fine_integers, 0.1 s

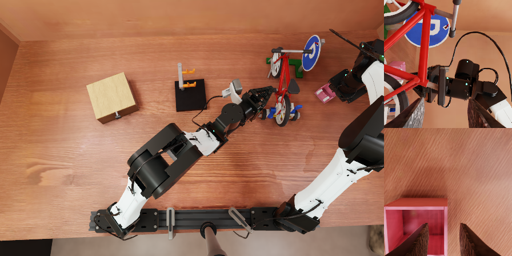R 428 -504 57, 17 -24 -96, -86 -52 -2, 28. L 379 -207 169, 61 -79 3, 0 3 100, 39. Camera 60 23 786, 32 2 -95, -1 -100 -2
42784,-50440,5714,25993,-14723,4002,2818,37893,-20738,16852,14792,5173,5025,3947

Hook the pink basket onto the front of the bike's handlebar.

42729,-50557,3736,26140,-14634,3552,2846,37900,-20745,16847,14800,5167,5034,4012
